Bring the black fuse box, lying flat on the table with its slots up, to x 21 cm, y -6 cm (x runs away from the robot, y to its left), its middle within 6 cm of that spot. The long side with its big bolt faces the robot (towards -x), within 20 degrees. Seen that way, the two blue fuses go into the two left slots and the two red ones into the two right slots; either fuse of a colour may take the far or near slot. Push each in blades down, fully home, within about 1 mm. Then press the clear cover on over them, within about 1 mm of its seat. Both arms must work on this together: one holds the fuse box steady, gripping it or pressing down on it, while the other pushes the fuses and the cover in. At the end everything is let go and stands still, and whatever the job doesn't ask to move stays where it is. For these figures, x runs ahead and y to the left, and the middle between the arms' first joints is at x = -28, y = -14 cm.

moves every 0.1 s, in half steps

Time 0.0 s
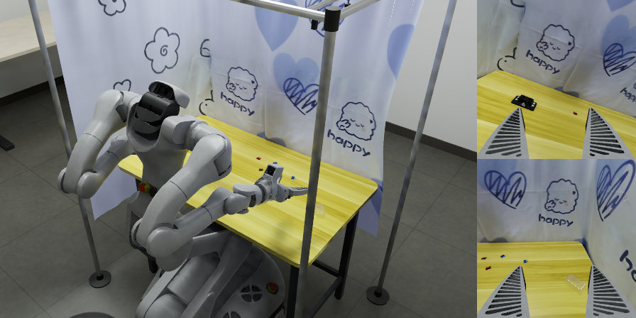C535 R554768599560538570577497436119e435727488 L455764681562535570578465448119e361726547

R512506498497500503477 L500502503504506515460
R520510496494500505476 L501504507511512530460
R526506500495500507491 L504502515515514534460e441538577
R527506501495500507500 L508502519513516535468e442548594
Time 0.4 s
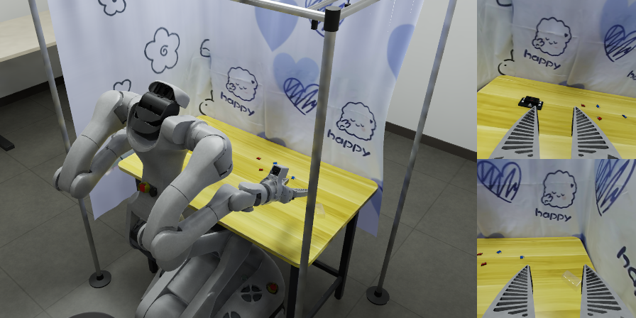C535 R558771597559543568577497436095e439734490 L454766683559543569579485441056e355732557

R525506503495502507500 L515504524512520534477
R525504503494502505500 L514504533514518533500
R527508504e545550517 L512506540514518533500
R528512508498500504500 L510508544512520534500
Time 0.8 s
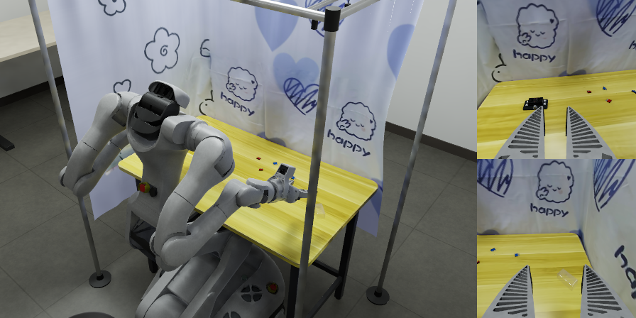C535 R563774597558548566576498435095e446743495 L456770689556552564572508431041e350744581

R529520504497502505500 L512508550511520535500
R531516506497502503500 L512508555511520535500
R529518507497504503500 L509510562509520534500
R528520508 L511516558507522533500
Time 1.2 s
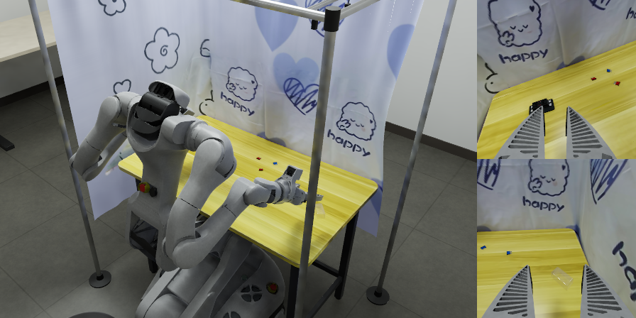C535 R569778597558551563574498433095e453751500 L459773698553561559557526422041e348745613

R524522511500504503500 L505518560505520537500e460366703
R522524511498506504500 L502520568506522542500e481342704
R520524512497506503500 L497518582505526547500e501322698
R523524512498506501500e524518517 L496510593507528546500e524310674
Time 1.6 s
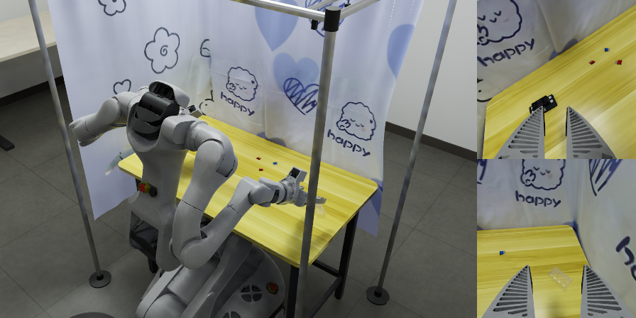C535 R573783599559554560572498430095e457755505 L461780706547573551536537414041e345722642

R522526511498508501500 L498506589506528542500e541316629
R517524515498508501500 L502508576504526536500
R516522513498510501500 L504506569503526532500
R512524511498512501500 L505490576504526527500
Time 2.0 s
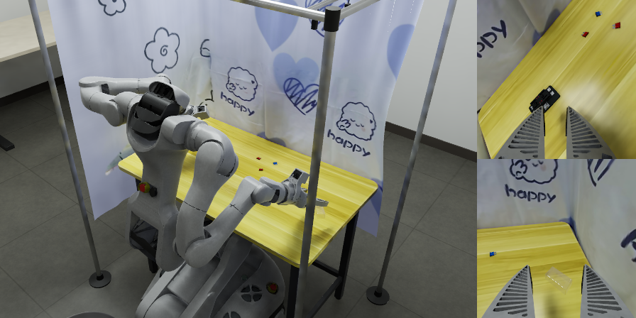C535 R575789602562555555567498426095e459758509 L460789715535585539507539408041e356693663

R512524511500512503500 L511470589505526525500
R512522511500512503500 L523472582500528526500e556522555
R510518510498514501500 L530474574496530527500e565520558
R506516508500514500500 L529480567493532526500e571510555
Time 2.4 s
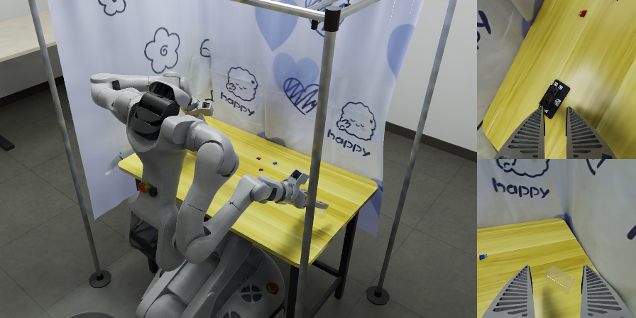C535 R577793604566556549560499420095e457759515 L460792725525592531485535408041e365693671

R505512506500512500500e491500518 L527482561490536526500e573502551
R505508503500512500500e494500515 L524484555490536526500e574496546
R502506509501512502500 L524484548489532522500
R501506507501512502500 L524486539488528517500
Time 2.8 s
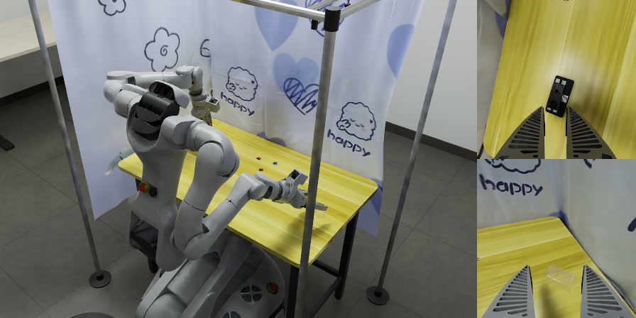C535 R577795605569557544554499416095e455758519 L462793732514597518460522411041e377694679

R503502503502508499500 L517490524495518509500
R504502502 L514496517492518509500
R503506497 L503506513487524516500e565454522
R502508496e508502491 L512490518494518508500
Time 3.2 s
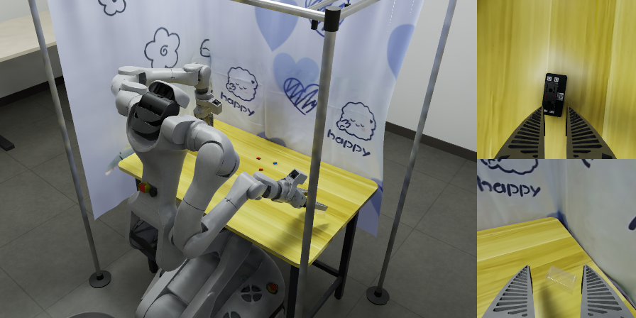C535 R578796606571556542551500414095e454758520 L462796734504600507444508418041e390690684

R500508497e510504490 L524466529495518504500
R500508497 L509494511486526514500
R500508497 L515486516494518508500e573446507
R499506498 L526474523503506497500
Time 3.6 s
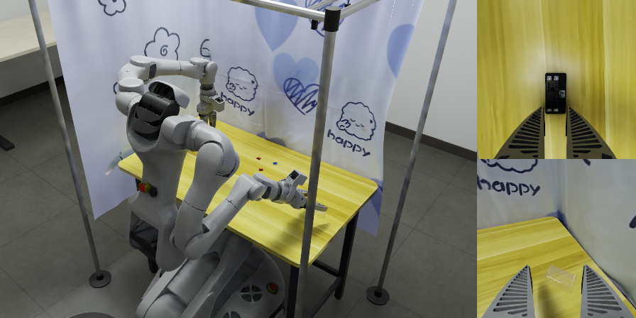C535 R578797606571556542551499414095e454758519 L463795736498600500434499425041e401681686

R499506498 L514490511
R499506498 L504506502
R499506498 L502508499e514484499
R499504498e509502492 L500506497e513484500
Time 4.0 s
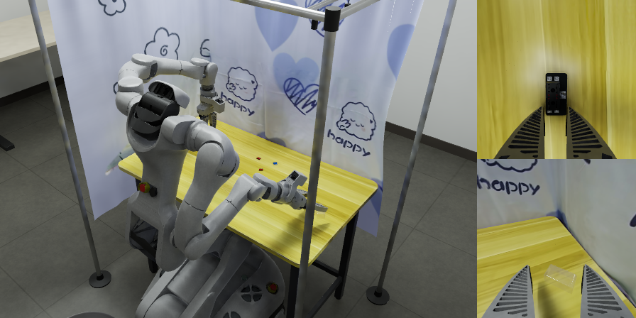C535 R578797606571556542551499414095e454758519 L463797736498600500434498425041e403680686

Re509502492 L510486510
R500502497 L505494503
R499502496 L504496502
L504496502
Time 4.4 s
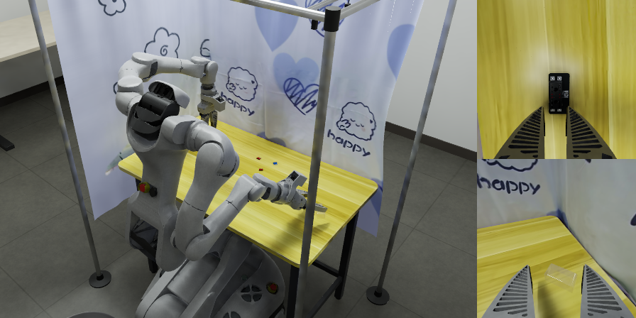C535 R577798606571556542551499414095e455758518 L464796736498600501434499425041e403679686

hold
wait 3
R506506495498516501500 L500518497
R510514490498532501500 L499538496
R514522504503522500500 L495542494
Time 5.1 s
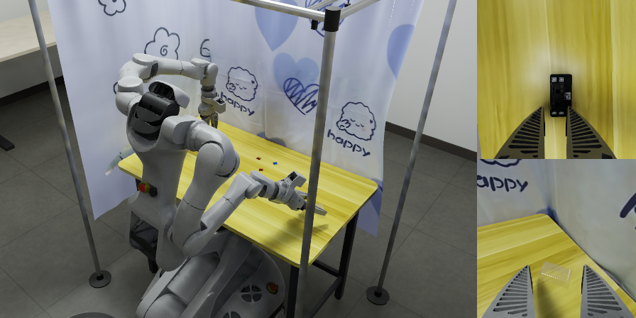C535 R578800604576557532540499408095e452758523 L464799737499600501434500425041e404680686

R519530513503506500500 L493534495
R520528509e529514494 L495526497e518496500
R517522512e531514490 L495522497e520492499
R516514507 L505502506
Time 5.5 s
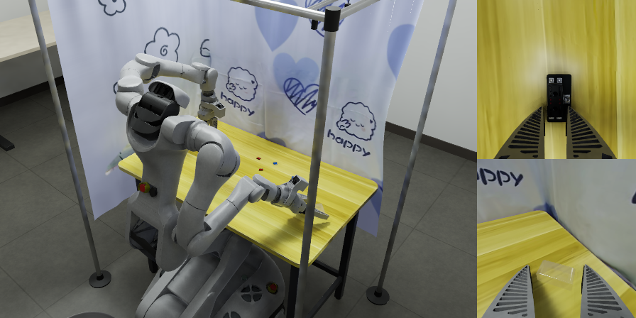C535 R582806605576557531539499408095e455759524 L464804736499600500434500425041e407680686

R511508507 L501504502
R508504506 L496508498
R504502507 L496508498
R501500507500500500495e512504493 L495508497498498501495e513492500
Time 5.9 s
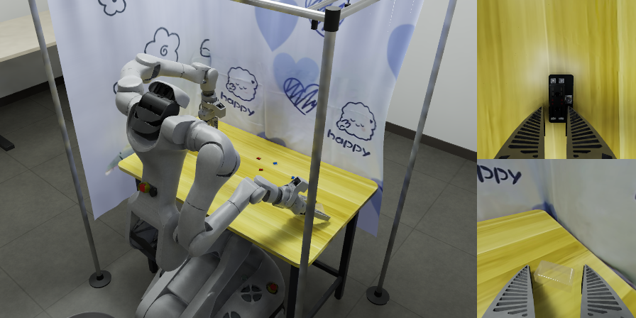C535 R583807605576557531538499408094e456760524 L464805736499600500434499425041e407680686

R501498507500498500495e512504493 L495506497498498501495e512492498
R502496509502498499491 L502494506502500499491
R499498508502498499491 L501498502500500500491
R501498504500500500491 L500500500500500500491
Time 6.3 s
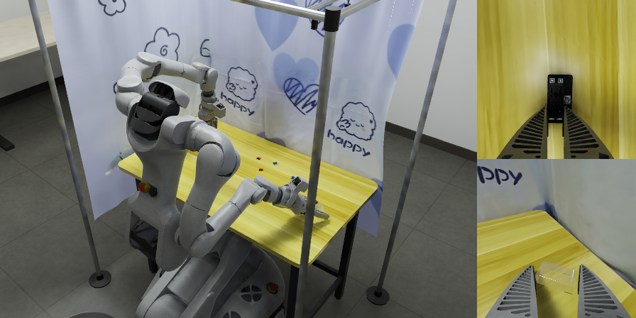C535 R583807606576557531539499408080e457760523 L464805736499600500435500424028e408679686

R500500503500500500491 L497502500501500502491
R500498503500500500491 L497502500501500502491
R500498500500500500491 L496502501498500501495
R500500500500500500495 L496502501498500501495
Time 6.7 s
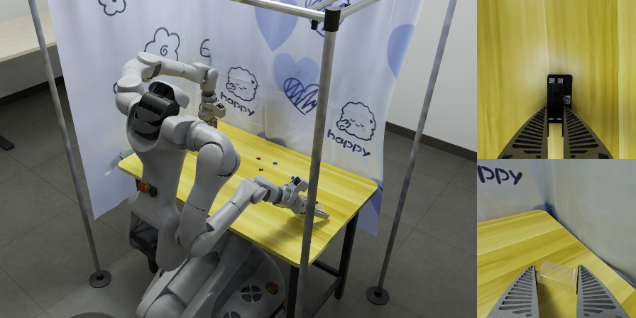C535 R583807606576557531539499408076e457760523 L464805736499600500434499424027e408679686

R500500500500500500495 L497502500500500500495
R500492500500500500495 L499494498500500500506
R500486500500500500506 L499488498
R490480510500488500500 L514478476500504500500
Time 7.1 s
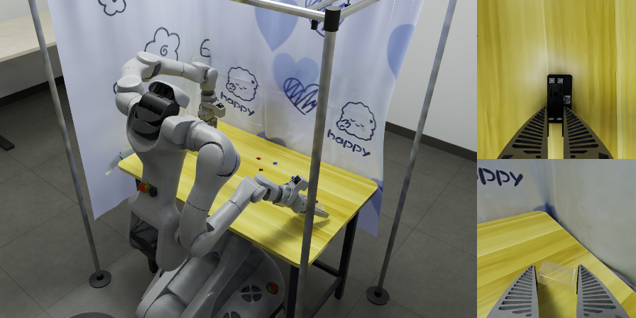C535 R583805607576557533540499408076e458760523 L464804735499600500434499425027e408678686

R480478519500474500500 L529472453500506500500
R476486515500474500500 L530472452500506500500
R461492524499476498500 L529480453e506470495
R446494539498474501500 L532488448501504502500e512472496
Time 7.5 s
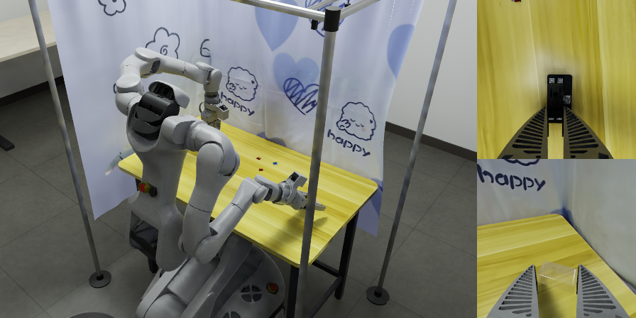C535 R578802611571556544553499416076e461761516 L468801726498600499432498427027e407674685

R440494544500472503500 L545480448
R439496545498474501500 L541488446500504497500
R437502546498476501500 L538492446
R440502547500478500500 L537492444500502500500
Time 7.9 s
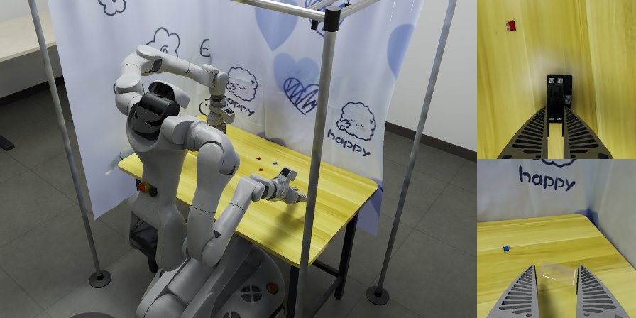C535 R567800620561556555568498427076e464760510 L475799715499600500430499429027e409672685

R459502529500484500500 L526494463
R462500529500484500500 L526496463
R449502539500482500500 L533496452499502498500e522486495
R440502547500478500500 L536498442499504498500e527486496
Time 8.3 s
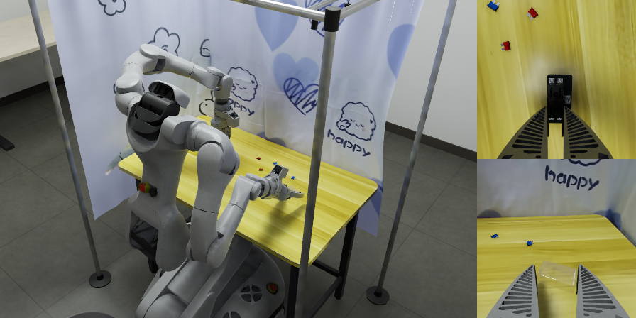C535 R555801629552557564578499437076e467760506 L482799704499600500429499430027e413670684

R464500532500486500500 L526494466
R466506531500484500500 L525498461500504500500
R450510541500476500500 L534500449
R447508543500474500500 L534504441500504500500
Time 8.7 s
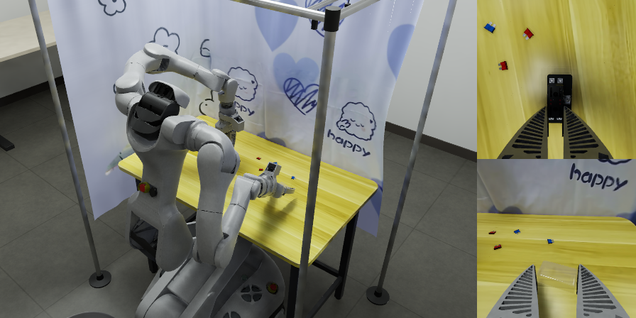C535 R547802636543557570586499449076e472760505 L488799696499600500427500432027e417670684

R469504528500484500500 L521504462
R481506518500486500500 L517508468
R481510515501482502500 L522510467500502500500
R486510511501484502500 L518512465498504501500
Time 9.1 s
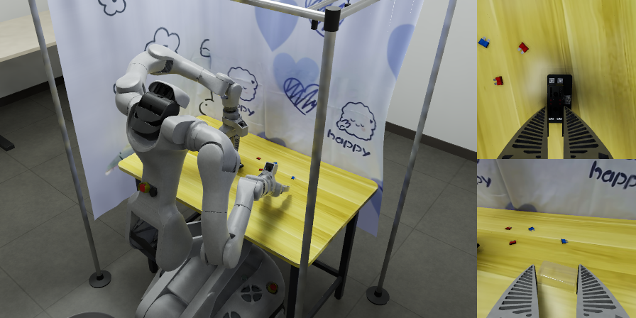C535 R542803640535557575591499459076e478761503 L491801690499600501426500433027e421671683

R489508509500488500500 L514510470
R491506508500490500500 L514508476499502498500
R494504508501492502500 L510506481
R497502505501494502500 L507504484498502501500
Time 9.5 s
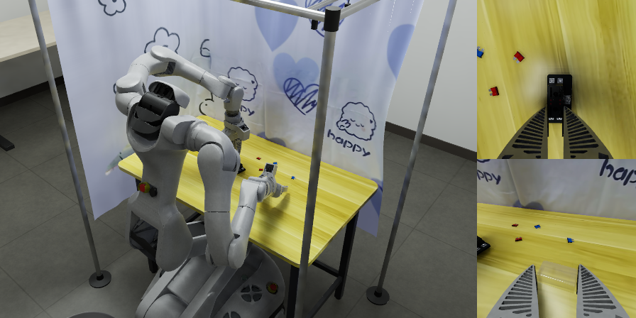C535 R540805641530557577594499465076e481761502 L493803686499600501425500434027e423672683

R498500504 L507502486
R497504503 L505504493
R497508503 L503508497
R497510503 L502508499
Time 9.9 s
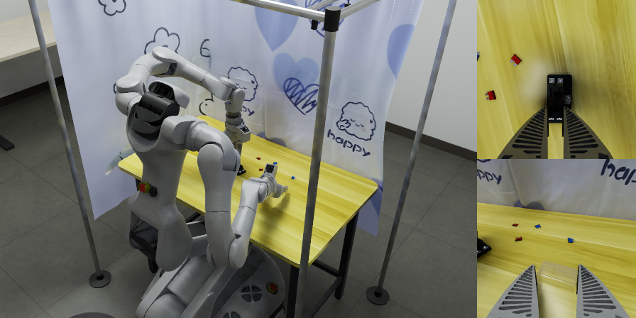C535 R541806642529556577594499465076e482761501 L494804685498600500424499435027e425673683

R497510500 L502506499
R497508500 L503506500
R497506500 L503504500
R496506498
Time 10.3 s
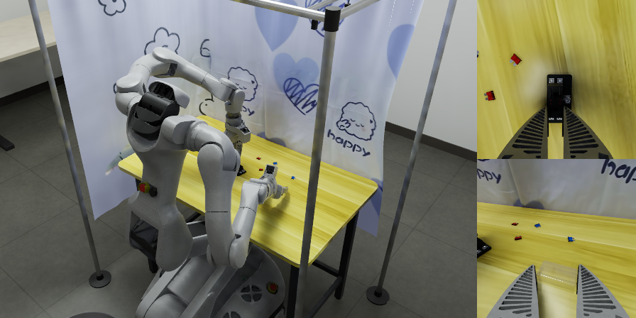C535 R541807642529556577594499465076e482760501 L494805685498600500424499435027e425673683

R494504499
R494504499
R496504498
R499502498
R499502498
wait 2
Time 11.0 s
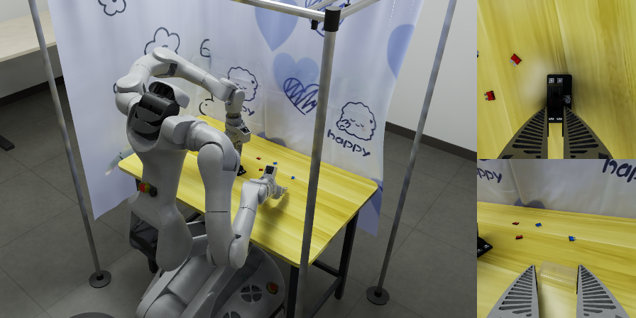C535 R540807642529556577594499466076e482760501 L494805685498600500424499435027e425673683

hold
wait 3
R500500500500498500522 L502502499500500500518
R500500500500498500522 L502502499500500500518
R500500500500500500513 L502500499500500500511
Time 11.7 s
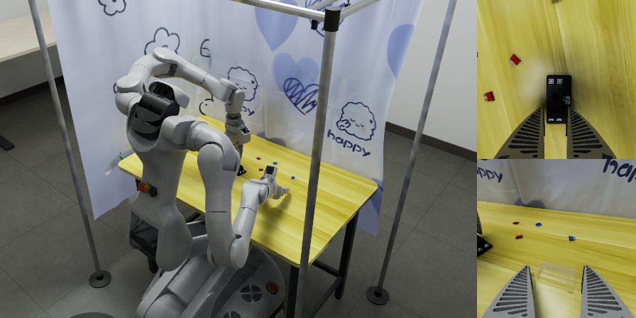C535 R540807642528557578594499466096e482760501 L494805684498600500424499435043e425674683

hold
hold
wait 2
R497492497 L500484500
R495484491 L500468500
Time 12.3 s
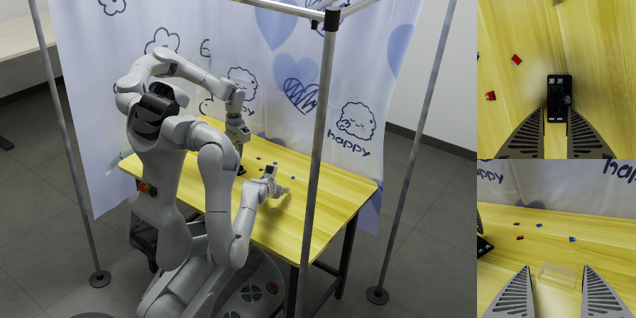C535 R540806642528556578594499466097e482760501 L494803685498600500424499435044e426673682

R497480487 L525458493503512503495
R496480485 L551456487505524506495
R498486488 L549466491507524505491
R489486499501496502495 L551482489506526508492
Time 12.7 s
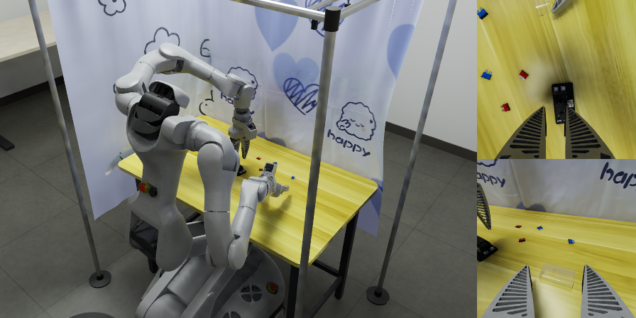C535 R539802640528556578594499467096e482759499 L502797682494600503416497445034e434668678

R479480509504492502495 L560490487506534511495
R463480528510486502491 L564498484506538511500
R455480542513482503491 L559504483507538512500
R447490549510482502491 L547510485506536513500e582502436
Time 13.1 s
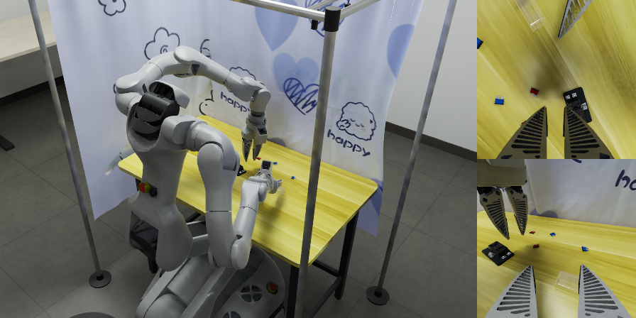C535 R531799646519552584597503476082e484759498 L512797679487599509406491467031e449669669

R451492553508486501491 L541514484504534512500e575504434
R469494538507490499491 L538502490504524507500
R470496540507492499491 L527504488502522509500
R457500548507490499491 L523514494503528513500
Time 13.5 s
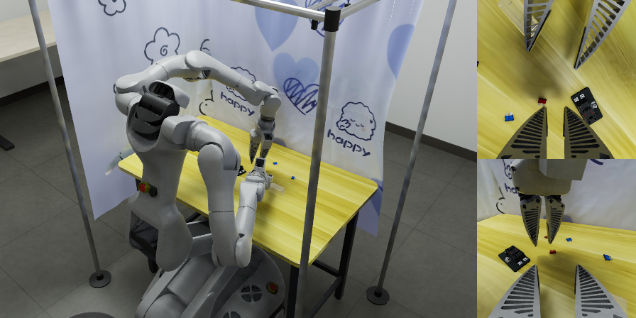C535 R524799653513548587598505483069e485760501 L518798678484598513403486482031e459670660

R470496540506492501491 L516514495502522512500e544516449
R473496540507492499491 L516516492499522508500e539516450
R456500551508490501491 L528508493501526507500
R468500539506492501491 L520510489499520506500
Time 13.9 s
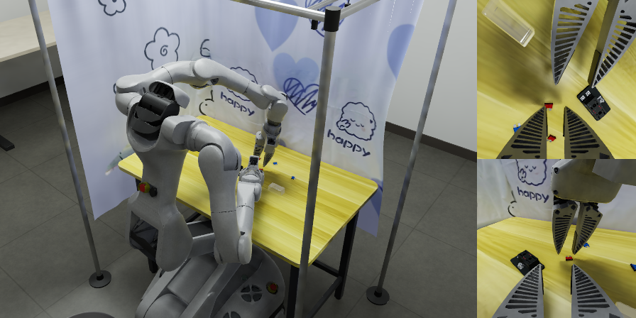C535 R514800662506544590599507490051e486762505 L523801676479596517402479500031e467675651

R475498536507490499491 L508512494492510494500
R469502538510488500491 L504510499486504483500
R472504536508490501491 L501502502486502483500e469466535
R479506528507490499491 L500500500485500484500e472470528
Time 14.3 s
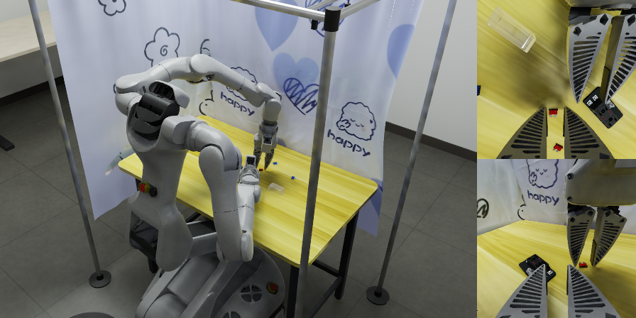C535 R509801668500540592600509496038e488764508 L524804675488599510401488504031e464673656

R483504524507490499491 L504496502487502485500
R487506519506492498491 L500500503489502486500
R490504516504492499491 L497502500490502490500
R493502511503494500491 L496500501495500494500
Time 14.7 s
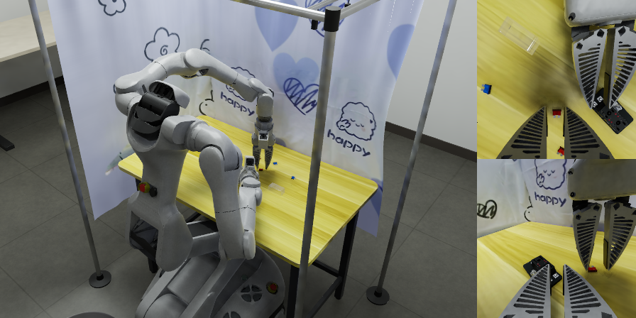C535 R506802672494536593600509503021e489764511 L525803675499600501400499506031e458670662

R498502507502498499491 L496504501
R495504504502498499492 L495508504
R497506503502498499493 L497512505
R500506503500500500495 L497514505
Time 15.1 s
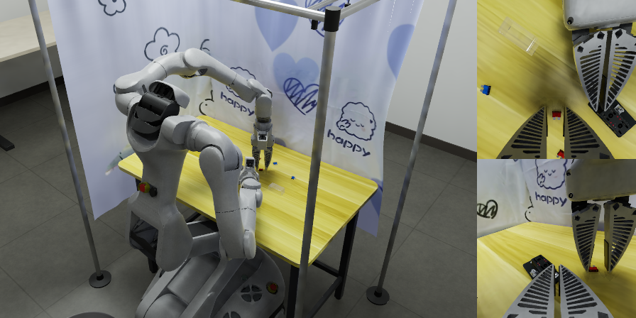C535 R506804672493535593599510503005e490764511 L525805675500600501400500505031e457670663

R498506501499500498495 L498514504
R498504501 L497510503
R501504502 L497506503
L497502503
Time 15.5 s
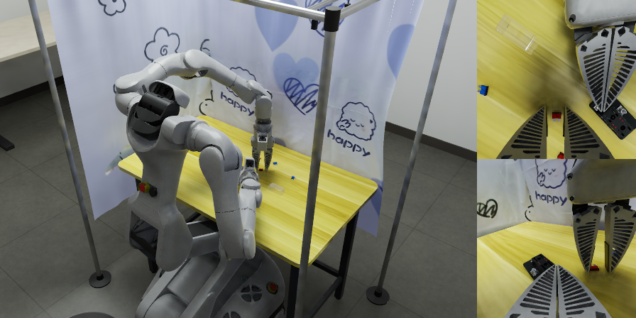C535 R505804672493535593599510503000e489764511 L525806675500600501400500505031e457671662

L497502503
L498502504
L498502504
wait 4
R498506501 L498502501
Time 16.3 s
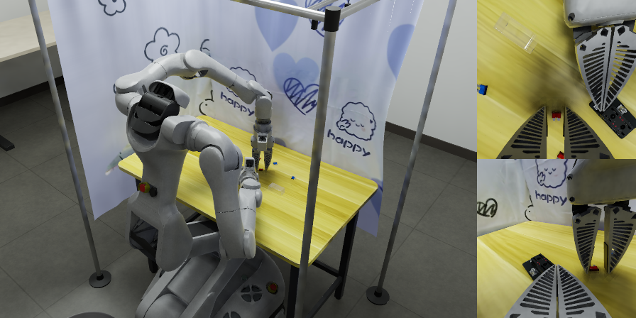C535 R505804672494536593600509503000e490765511 L525806675500600501400500505031e458671662

R497510503 L496506501
R500508503 L497506500
R501506502 L499506498
R501504502 L500506497
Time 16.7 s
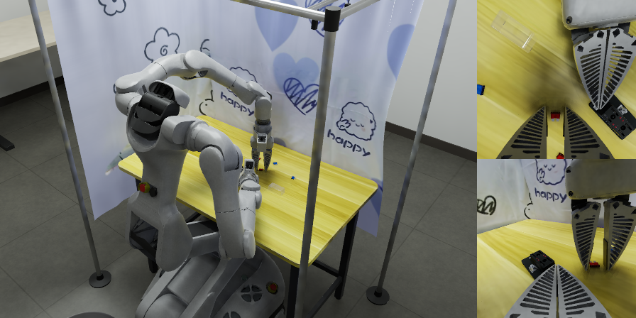C535 R505807673494536593600509503000e489765512 L524807676500600501400500506031e458672663

R498502501 L502506499
R498502501 L501504502
R497504500 L500504500
R497506500
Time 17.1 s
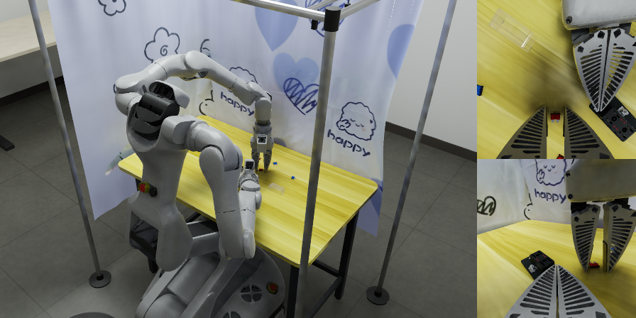C535 R506807673494535593600509503000e489765512 L524808676500600501400500506031e458672663

R499506498 L502502499
R499508498 L502502499
R497508497 L500504500
R497508497 L500504500
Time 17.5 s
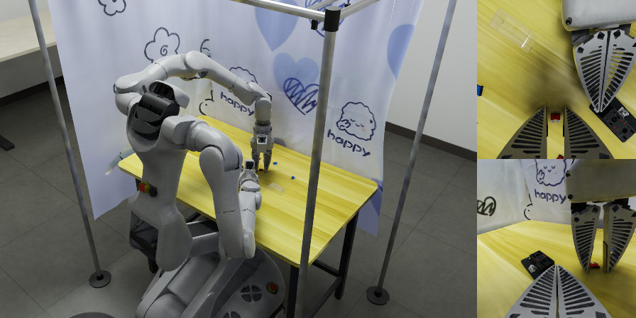C535 R506807673494535594600509503000e489765512 L524808676500600501400500506030e458672662

R497508497 L500504500
R497508497 L500506500
R497508497 L500506500
R497508497 L500508500
R497508497 L500506500
R497508497 L499506498
R497508497 L499502498
R496508495
R496508495
R497508497
R497508497
R496508495
R496508495
R497508497
R497508497
R496508495
R496508495
R497508497
R497506497 L499498498
R496504495 L499494498
R496504495 L499496498498498501495
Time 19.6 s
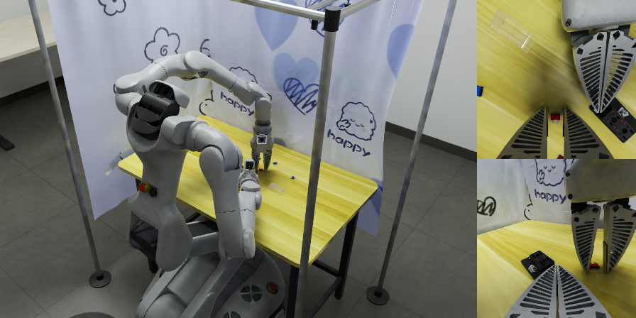C535 R506807673494535594600509503000e489765512 L524808676499600501400499506029e458672663

R497504497 L500496500498498501495
R497506497 L502498496499500498492
R497506497 L502498493499500498492
R497504497 L502498496500500500492
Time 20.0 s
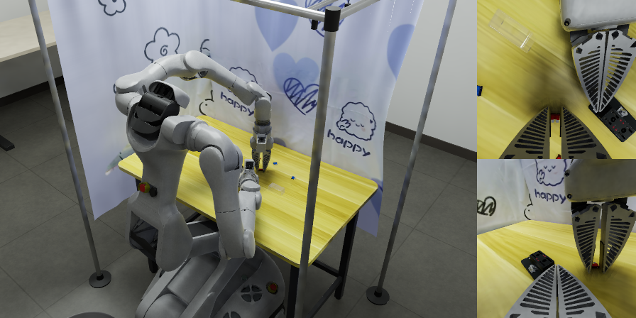C535 R506807673494535593600509503000e489765512 L524808676499600501400499506018e458672663

R497504497 L502498499500498500492
R497504497 L502498499500498500492
R497504497 L502498499500500500495
R499504498 L502498499500500500495
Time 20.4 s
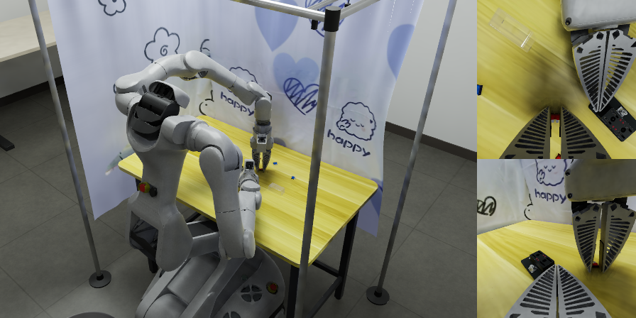C535 R505807673494535593600509503000e489765512 L524808676499600501400499505017e457672663

R499504498 L502490499500500500506
R499504498 L502480499
R499504498 L498474501507492489500
R499504498 L497472505516484479500
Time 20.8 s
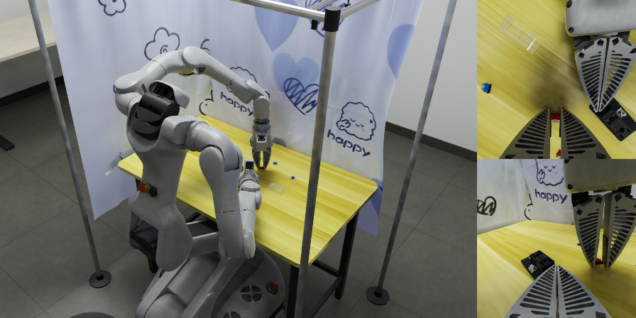C535 R505807673494535593600509503000e489765512 L525805675505600505400505502017e455666664

L487468513522480477500
L485464517521480475500
L479466522518480475500
L475470523518480475500
